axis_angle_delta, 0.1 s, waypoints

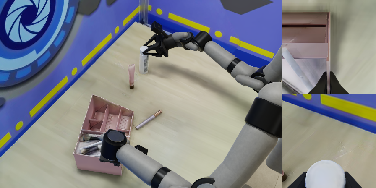R 629 -191 136, 79 43 -44, 48 -88 0, 35. L 476 304 109, 16 5 -99, -37 93 -2, 2. Camera 119 726 1133, 31 -55 -78, -86 -51 1

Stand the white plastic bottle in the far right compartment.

right position: 0.0 0.0 2.0; rotation: -0.57 -0.68 -0.46 0.5; gripper: 3.0
left position: 0.0 0.0 0.0; rotation: 0.66 0.56 -0.50 0.6; gripper: 0.0
